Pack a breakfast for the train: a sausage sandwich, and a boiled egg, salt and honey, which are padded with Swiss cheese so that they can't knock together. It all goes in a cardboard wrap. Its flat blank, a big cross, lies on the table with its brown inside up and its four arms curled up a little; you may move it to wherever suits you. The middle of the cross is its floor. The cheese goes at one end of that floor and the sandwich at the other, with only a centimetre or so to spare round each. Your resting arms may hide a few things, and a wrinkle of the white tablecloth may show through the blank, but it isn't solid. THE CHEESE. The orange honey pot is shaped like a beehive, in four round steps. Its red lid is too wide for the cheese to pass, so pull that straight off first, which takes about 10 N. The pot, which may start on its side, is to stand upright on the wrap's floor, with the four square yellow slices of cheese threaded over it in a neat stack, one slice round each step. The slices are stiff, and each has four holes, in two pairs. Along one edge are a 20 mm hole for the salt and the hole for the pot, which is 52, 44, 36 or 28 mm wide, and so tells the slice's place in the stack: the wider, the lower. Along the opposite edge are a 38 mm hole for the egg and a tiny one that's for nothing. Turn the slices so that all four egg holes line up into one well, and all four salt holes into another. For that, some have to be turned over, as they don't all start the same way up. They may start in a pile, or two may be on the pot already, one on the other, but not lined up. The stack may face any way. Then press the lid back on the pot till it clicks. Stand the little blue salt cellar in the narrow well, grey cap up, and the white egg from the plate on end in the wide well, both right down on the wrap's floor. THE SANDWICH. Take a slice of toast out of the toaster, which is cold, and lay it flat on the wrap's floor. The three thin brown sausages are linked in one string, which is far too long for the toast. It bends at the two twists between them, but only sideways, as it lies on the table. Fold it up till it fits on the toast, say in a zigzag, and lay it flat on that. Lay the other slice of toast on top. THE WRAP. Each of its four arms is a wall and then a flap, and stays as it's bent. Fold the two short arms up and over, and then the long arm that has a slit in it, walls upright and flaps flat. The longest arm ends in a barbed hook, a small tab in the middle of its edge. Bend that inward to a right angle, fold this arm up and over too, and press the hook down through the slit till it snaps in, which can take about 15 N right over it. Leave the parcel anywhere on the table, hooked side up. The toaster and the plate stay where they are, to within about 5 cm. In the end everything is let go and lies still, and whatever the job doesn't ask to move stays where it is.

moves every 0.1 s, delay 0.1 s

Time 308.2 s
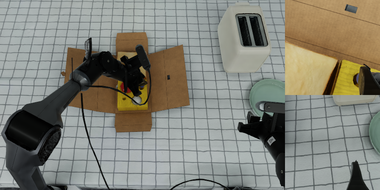C567 R577670308505570571600500492036 L496693346553583517534498406018

R500502499
hold
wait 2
L500501500
L500504500499500500490
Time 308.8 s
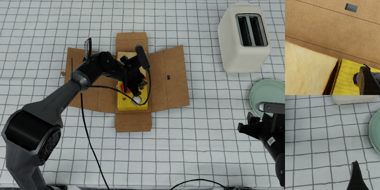C567 R577670308506571571600500492036 L496693346553583517534498406018

L500506500498500501490
L500508500
L500511500
L500513500
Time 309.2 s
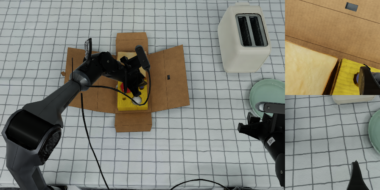C567 R577670307506571570600500492036 L496695346553583517534497406018

L500515500
L500517500
L500517501
L500518501
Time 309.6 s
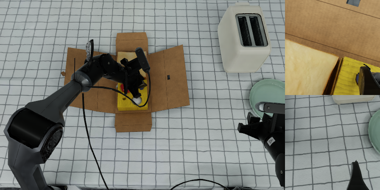C567 R577670307506571570600500492036 L495698346553583517534497406018

L500518501
L500517500
L500513500
L500508500
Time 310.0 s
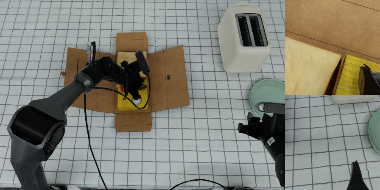C567 R577670307506571570600500492036 L495702346553583517534497406018

L500505500
L500505499
L500505499
L500505499
L500504499
L500504499
L500504500
L500503500
L500503499
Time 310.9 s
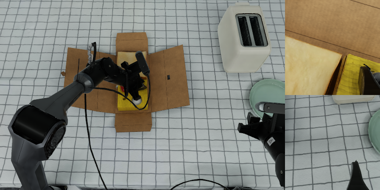C567 R577670307506571570600500492036 L495703346553583517534497406018

L500502499
L500502500
L500502500
L500502500
L500502499
L500502499
L500502500
L500502500
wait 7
R500500500500500500464 L501500499500500500515
R500500500500500500464 L500500500500500500515
